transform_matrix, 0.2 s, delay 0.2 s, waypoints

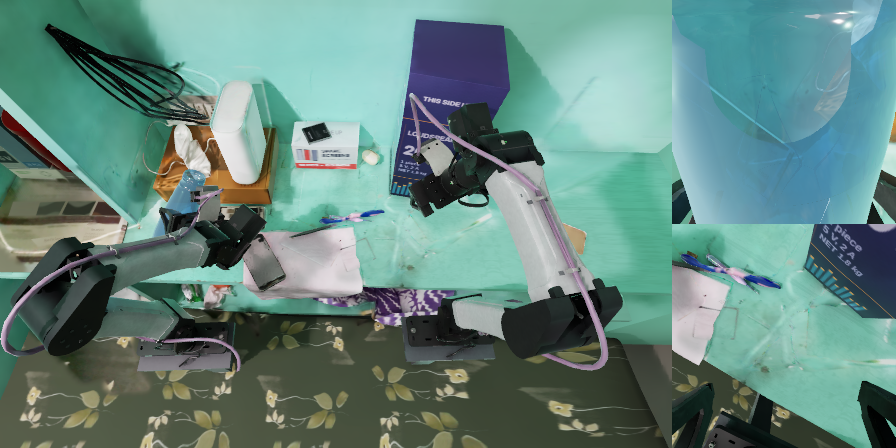R 244 -253 250, 31 16 -94, 48 -88 2, 90. L 258 310 181, 67 74 -11, 51 -56 -66, 72. Camera -156 -25 875, 47 -3 -88, -3 -100 1
right matrix: 0.818 0.484 0.312 0.244 0.458 -0.875 0.155 -0.253 0.348 0.016 -0.937 0.250; gripper: 0.090
left matrix: 0.546 0.508 0.666 0.258 -0.381 -0.557 0.738 0.310 0.746 -0.657 -0.110 0.181; gripper: 0.072

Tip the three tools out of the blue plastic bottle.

right matrix: 0.636 0.736 0.233 0.248 0.696 -0.677 0.240 -0.202 0.334 0.009 -0.943 0.222
left matrix: 0.358 0.722 0.591 0.264 -0.148 -0.582 0.800 0.333 0.922 -0.374 -0.101 0.181; gripper: 0.060
